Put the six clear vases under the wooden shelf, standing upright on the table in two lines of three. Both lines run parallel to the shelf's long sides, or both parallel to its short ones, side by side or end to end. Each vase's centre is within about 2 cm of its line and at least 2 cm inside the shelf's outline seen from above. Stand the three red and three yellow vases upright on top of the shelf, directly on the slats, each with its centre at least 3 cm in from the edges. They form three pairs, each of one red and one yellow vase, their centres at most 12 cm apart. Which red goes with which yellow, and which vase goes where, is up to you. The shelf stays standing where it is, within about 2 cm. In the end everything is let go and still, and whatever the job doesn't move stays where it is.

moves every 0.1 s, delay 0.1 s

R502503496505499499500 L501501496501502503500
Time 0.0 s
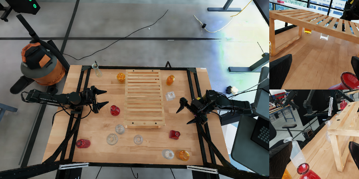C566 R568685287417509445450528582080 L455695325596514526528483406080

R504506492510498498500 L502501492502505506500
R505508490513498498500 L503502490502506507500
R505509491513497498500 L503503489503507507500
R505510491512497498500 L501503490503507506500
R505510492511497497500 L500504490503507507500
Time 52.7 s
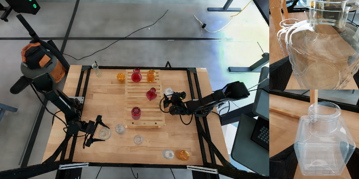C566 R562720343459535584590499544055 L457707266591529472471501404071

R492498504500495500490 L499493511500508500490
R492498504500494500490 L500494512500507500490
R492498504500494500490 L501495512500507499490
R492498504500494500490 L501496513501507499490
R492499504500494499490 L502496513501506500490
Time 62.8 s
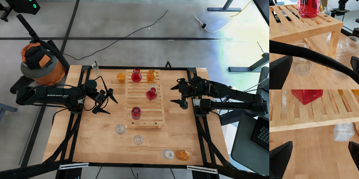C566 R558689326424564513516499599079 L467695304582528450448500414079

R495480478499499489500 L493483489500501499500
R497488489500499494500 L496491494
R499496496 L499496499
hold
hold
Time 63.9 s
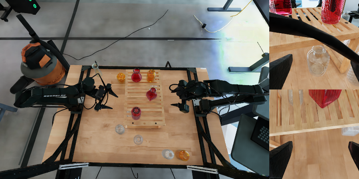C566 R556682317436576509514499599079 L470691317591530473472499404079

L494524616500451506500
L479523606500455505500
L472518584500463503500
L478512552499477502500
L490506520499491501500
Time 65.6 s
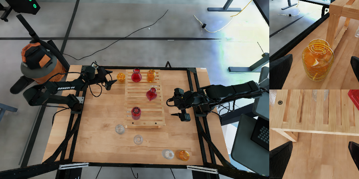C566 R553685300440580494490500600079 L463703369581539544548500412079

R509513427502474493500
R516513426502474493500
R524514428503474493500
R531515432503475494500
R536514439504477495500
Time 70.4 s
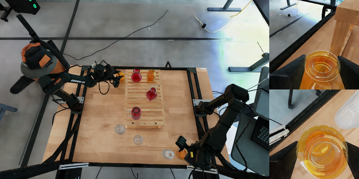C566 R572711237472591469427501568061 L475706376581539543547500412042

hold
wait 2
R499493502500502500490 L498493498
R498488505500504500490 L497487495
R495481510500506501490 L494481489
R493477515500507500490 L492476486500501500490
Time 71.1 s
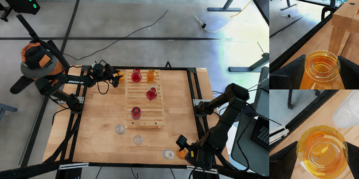C566 R572708239471591470429500570061 L474703375581539544547500412042

R490472521500507500490 L490472479500503500490
R488469525500507500490 L488468476500504501490
R486466528500507500490 L491465471500506500490
R485465528500507500490 L492464471500506500490
R484465528500507500490 L496465471500506500490
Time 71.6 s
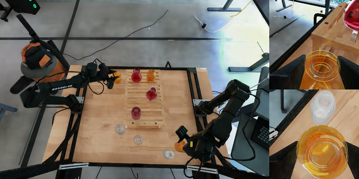C566 R566693250467591474439500579061 L470688363583539539542500409042

R482465528500506501490 L500464470500506500490
R481467528500506501490 L505465471500506500490
R481469528501506500490 L509466472500506499490
R481473525501506500490 L512471475500505499490
R482477522500505500490 L513476477500504500490
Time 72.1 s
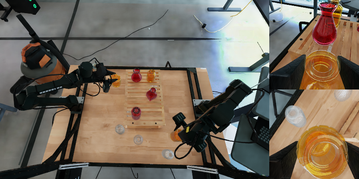C566 R557676264464591479448500585061 L472671349587539529532500405042

R485483518500504500490 L513481482500504500490
R487487514500503500490 L512486486500503500490
R490491511 L510490490500502500490
R491493509500502500490 L509492491500502500490
R492494508 L509493493
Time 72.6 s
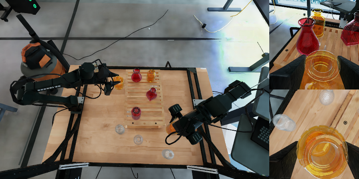C566 R550669272463591480453500588061 L478663341589539524526500403042

R491494508500502500490 L509494492500502500490
R491494509 L510494492
R491495509500502500490 L510494493500502499490
R491495509500503500490 L510494492
R491495509 L510495493500501500490
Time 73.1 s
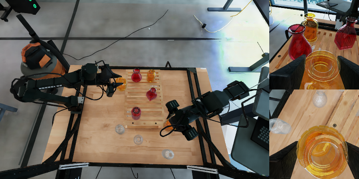C566 R546666276462591482456500590061 L482661337589539521523500403042

R490496508500502500490 L511496492500502500490
R490496509500502500490 L511496493
R490496509500502500490 L511497493500502500490
R491497509501502500490 L511496492
R491498509 L511497493500501500490
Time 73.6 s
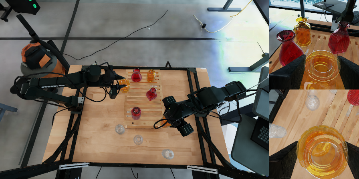C566 R541664280462591483460500592061 L488659333590539519521500402042

R490498509500503500490 L511497492500502499490
R489499510 L512498494
R490499509500503500490 L512498493500502499490
R490499509500503500490 L512499493
R489499509500503500490 L512499493500502500490
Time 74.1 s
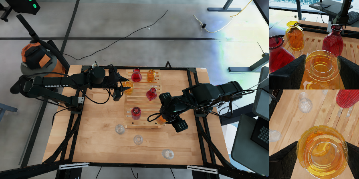C566 R536663285461591485463500593061 L493659330591539517518500402042

R489501509500503500490 L512500493
R490501509500503500490 L512500494500502500490
R490503509500503500490 L512502494500502500490
R490502508500504500490 L511501494500502499490
R493502504 L507501496
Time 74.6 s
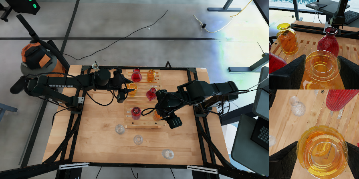C566 R531664289460591487469500595061 L499660326591539514515500401042

R494503504500503500490 L506502497501502500490
R494505504500503500490 L507503497501502500490
R493505504500503500490 L507503497500502500490
R494505503500504500490 L506503497500502499490
R496506502500504500490 L505505498500502499490
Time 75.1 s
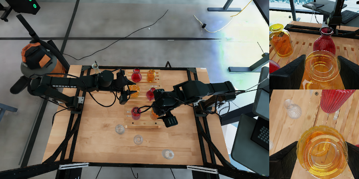C566 R528666291460591489474500596061 L502662324591539511512500401042

R496507501500504500490 L504505499500502500490
R497506501500503500490 L503505499500502500490
R498505500 L503504499
R498504500 L502505500
R498505500 L502504500
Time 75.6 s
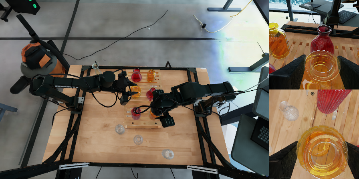C566 R526669292459591491478500598061 L504664324592538508509500400042

R498504500 L502504501
R499504500 L501503500
R499504500 L501504500
R499503500 L501502500
R499503500 L501503500
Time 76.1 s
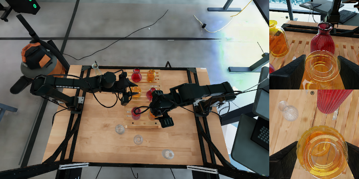C566 R526671292459591491478500598061 L505666324592539508509500400042

R500503500 L501502500
R500504500 L500503500
R500503500 L500504500
R499503500 L500504500
R499504500 L501503500
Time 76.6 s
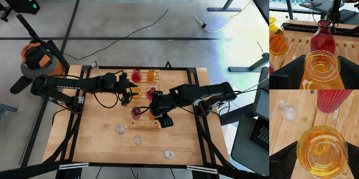C566 R526673292459591491478500598061 L505668324592539508509500400042

R500504500 L501503500
R500503500
hold
hold
hold
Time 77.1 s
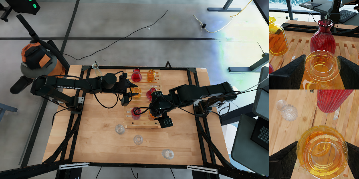C566 R526674292459591491478500598061 L505668324592538508509500400042

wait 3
R500499501500501500520 L499501500500501501524
R500500500500501500519 L500500500500501500524
R500500500500501500515 L500500500500500500520
hold
hold
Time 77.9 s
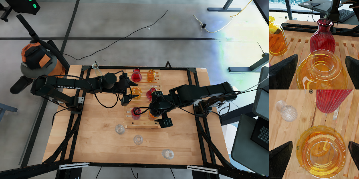C566 R525674292459591491480500598079 L505669324592538507508500400064

hold
hold
R506496502 L494496500
R512492503 L488492499
R521487504 L479486499
R526483505 L473482498
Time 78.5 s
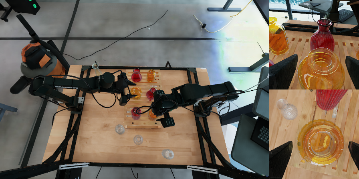C566 R528672292459591491480500598079 L503667324592539508508500400065

R532478504 L467475497500499501515
R535473503499501502500 L463470496500498501515
R530470493498506507500 L467463495499491501509
R523468483498510511500 L474459494499486502500
R515470477498511513500 L484460495499482503500
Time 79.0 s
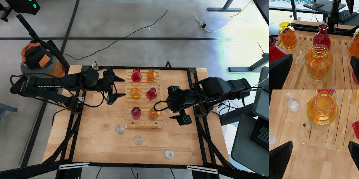C566 R543658292453588493485500599079 L486652322590540515516500401079

R510472476498512514500 L491463496499481503500
R507477476498511513500 L497469496498481503500
R504479477499511513500 L500471495498482502500
R501488487500506507500 L501484497499490501500
R500496496 L500494499500497500500
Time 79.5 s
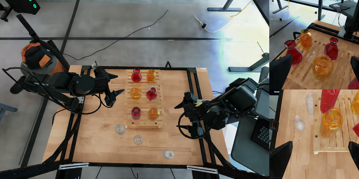C566 R547647281435576501502500600079 L483636319581544539543501410079

hold
hold
hold
L500504506499497500500
L499517521497490502500
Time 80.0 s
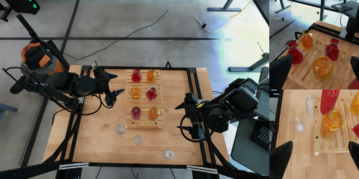C566 R547646280434575503503499600079 L483635319580544541546501411079

L494535542495480504500
L486550560493470505500
L474562572493463505500
L459568578493458504500
L444570577494455503500
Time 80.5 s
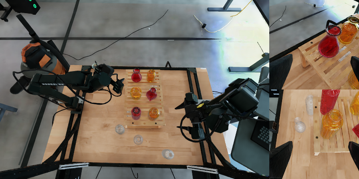C566 R547646280434575503503499600079 L475657346550554567581498441079

L430567569496455502500
L423562557498456501500
L422554543499460501500
L430543528501467501500
L444532516501476501500
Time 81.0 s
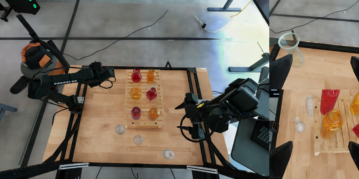C566 R547646280434575503503499600079 L440688375491558581599500511079

L466519508501485501500
L486507502500494500500
L497501500
hold
hold
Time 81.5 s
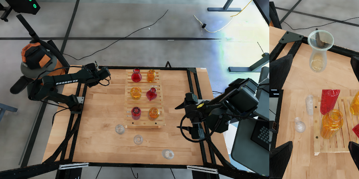C566 R547646280434575503503499600079 L428694378476557579596500529079

hold
hold
R498502498499501500500
R490507494499504500500
R481515488500509498500
R472523483500513498500
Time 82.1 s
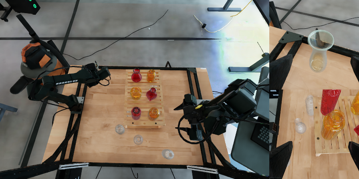C566 R546647279434575503505500600079 L427694378476557578596500529079

R467530478500516499500
R464538475501518500500
R463545472502520501500
R465550471502520503500
R467553471502519505500
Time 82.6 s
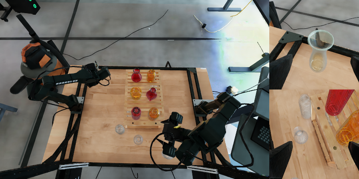C566 R528667266439575526536497593079 L427694378476557578596500529079

R472554472502517507500
R478553475503515508500
R483549479503513508500
R487542483502510507500
R491532488501507506500
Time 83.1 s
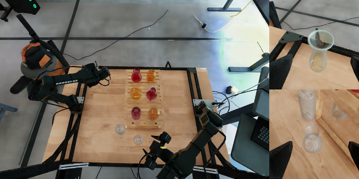C566 R517693254440566546560498580079 L427694378476557578596500529079

R495519493501504504500
R498507498
hold
hold
hold
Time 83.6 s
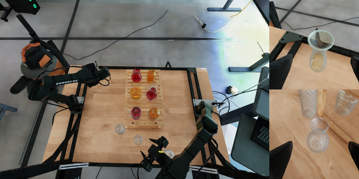C566 R515700252440562550564500577079 L427694378476557578596500529079

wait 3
R498502501500500501478 L500505502501500501493
R497503502501500502478 L500509505502500501493
R496505504502500502486 L498513505503500501495
R496505504 L497513505503500501500
R495506504502500502500 L498514505503500501500
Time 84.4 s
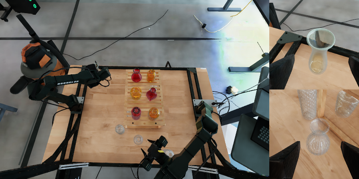C566 R514702253438560551564501577057 L427698380476555580596500529073

R495505504502500502500 L499513506
R495505504502500502500 L499513506502500501500
R495505505502501502500 L498513506503499501500
R495506504502501502500 L498513506503499501500
R496506504502500502500 L498513506503500501500
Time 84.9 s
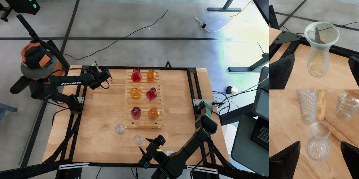C566 R511704255436556553564500577057 L427704383475551582596500529073

R496506504502500502500 L499513505
R495505504502500502500 L498513505502500501500
R495505504502500502500 L498513505503500501500
R495506504502500502500 L498513506503500501500
R496506504502500502500 L498513506503500501500
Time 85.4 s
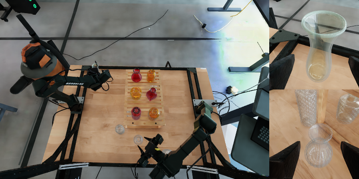C566 R509706257435553554564501577057 L426710385475547584596500529073

R495506504502500502500 L498513505
R495506504503500502500 L498513505502500501500
R495506504 L498514505503500501500
R496506505502500501500 L498513506503500501500
R495506505502500502500 L498513506503500501500
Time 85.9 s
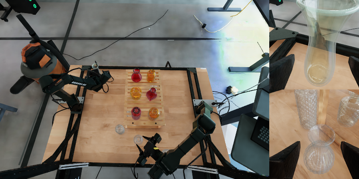C566 R507710259433548556564500577057 L425717388474543587596500529073

R495505504502500502500 L498513506
R495505503502500502500 L498513505502500501500
R496505503 L498513505503500501500
R497505503502500501500 L498513505503500501500
R497504503 L498511505503499501500
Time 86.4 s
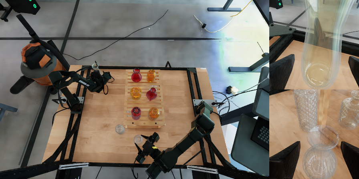C566 R505712260431545557564500577057 L424723391474539588596500528073

R497503503501500501500 L499511505
R498503502 L498509503501500501500
R499502501501500501500 L499506502
R499502501501500501460 L499503501501500500465
R500501500501500500460 L500501500501500500465
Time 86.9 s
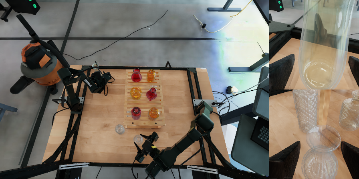C566 R504713261430543558564500577057 L424727393473535590596500529073

R500501500500500500468 L500500500500500500477
R500501500500500500484 L499500500500500500486
R500501500500500500484 L500500500500500500485
R500500500500500500484 L500501500500500500485
R500497500 L500497500
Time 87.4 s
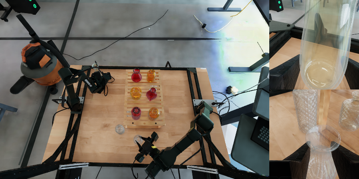C566 R504713262430542558564500577028 L424728393473535590596500529053

R500493500 L500494500
R503487500500498500490 L501489499500505501490
R505483500500497500490 L503485498500510501490
R510483500500496500490 L507485494500514501490
R515485500500496500490 L510486492500515500490
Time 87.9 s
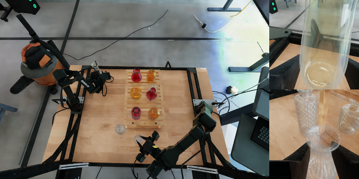C566 R505708262429542556562499579028 L425723392481535592598501520053

R511493499 L507492494500509500490
R504498499 L502497498500503500490
hold
hold
hold
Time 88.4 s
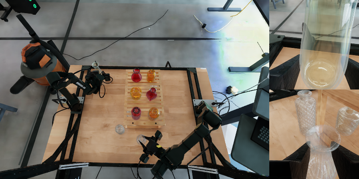C566 R508705261427542554559500581028 L427720390491536593600501510053

hold
R505497500500499500490 L504497497501503500490
R509494500 L507496494501507500490
R512493500500498500490 L509496492500508500490
R513494500500497500490 L509496493500507500490
R514494500 L509497493500507500490
R513495500500498500490 L509497492500507500490
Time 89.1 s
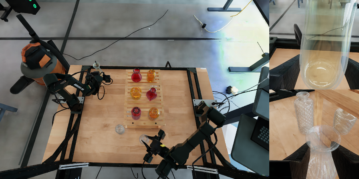C566 R513703262425542552557499582028 L430719388501535594600500499053

R513496500500498500490 L509497492500507500490
R513495500500498500490 L508498493500507500490
R514495500500498500490 L509498493500507500490
R514496500500498500490 L509498492500507500490
R514496501500498500490 L510498492500507500490
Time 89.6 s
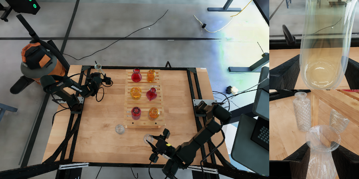C566 R520700262424542549554499584028 L435717384512535593599500487053

R514496501500498500490 L510499492500507501490
R515497501500498500490 L509498492500507500490
R514497500500498500490 L509498492500506500490
R514497500500498500490 L509499493500506500490
R513497501500498500490 L509499493500507500490
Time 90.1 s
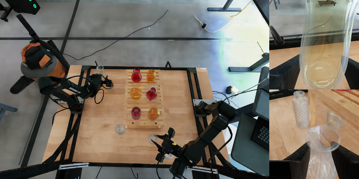C566 R527699262422542546551499586028 L439717380523535591597500476053

R514498501500497500490 L509499492500507500490
R514498502 L509498492500507500490
R514498502501498500490 L509499492500507500490
R514498502501498500490 L509500493500506500490
R514499502500497500490 L510500492500507500490
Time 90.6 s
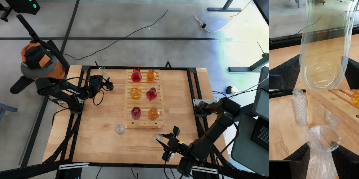C566 R534697263420542543547499588028 L444716376533536587593500464053

R514499502 L509499492500507500490
R514500503500498500490 L509500492500507501490
R514500503500497500490 L509500492500506500490
R514500504500497500490 L510500492500507500490
R514500504500497501490 L509500492500507500490
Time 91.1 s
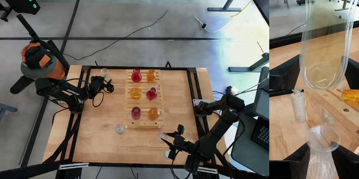C566 R540697264419543540544499590028 L448716373542536583589500455053

R513500504501497500490 L509500492501507500490
R513501504500497500490 L509500492500507500490
R513501505 L509500492500507500490
R513501506500497500490 L510501492500507500490
R512502507500497500490 L510501492500507500490
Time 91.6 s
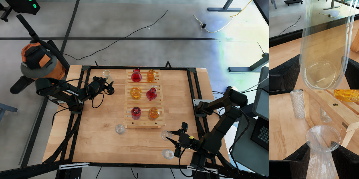C566 R547697266417542536539499592028 L453716368553536577582500443053

R511502508501497500490 L509501492500507500490
R511502508501496500490 L509501492500507500490
R511503509500496500490 L509501492500506500490
R509504510500497500490 L509502492500507500490
R509504510500497500490 L510502492500507500490
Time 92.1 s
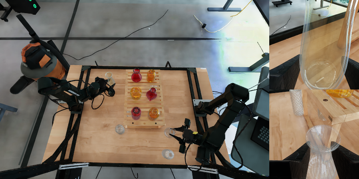C566 R552698270415542531534499594028 L457716365561536571576500435053

R508504510500497500490 L509502492500507500490
R507504511500497500490 L509503492501507500490
R506504512500497500490 L509503492501507500490
R505505512500496500490 L509503492500507500490
R504505512500496500490 L509504492500507500490
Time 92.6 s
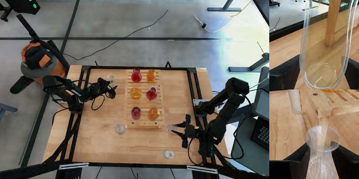C566 R556700276413542526528499596028 L462718360570535563567500426053

R504505513500497500490 L509504493500507500490
R503505513500497500490 L509504492500507500490
R502505513500497500490 L509505493500506500490
R501505513501497500490 L509505493500506500490
R501505513501497500490 L509505493500507500490
